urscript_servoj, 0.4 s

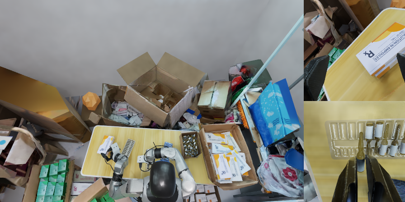R joints -98 6 94 24 93 67 0, 185 72 52, -2 0 -100, 100 -1 -2, 9. L joints 2 42 15 -31 -56 59 72, 235 382 144, 46 81 -36, 66 -58 -48, 81. Camera -87 45 1249, 57 3 -82, 5 -100 0
servoj([-1.7096, 0.1059, 1.6429, 0.4132, 1.6187, 1.1732, 0.0017]) # right
rq_move(228) # right
servoj([0.0334, 0.7301, 0.2698, -0.5484, -0.9776, 1.0272, 1.2514]) # left
rq_move(3) # left

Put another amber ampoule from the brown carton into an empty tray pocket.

servoj([-1.6797, 0.1280, 1.6788, 0.4476, 1.5765, 1.1413, 0.0248]) # right
rq_move(250) # right
rq_move(0) # left
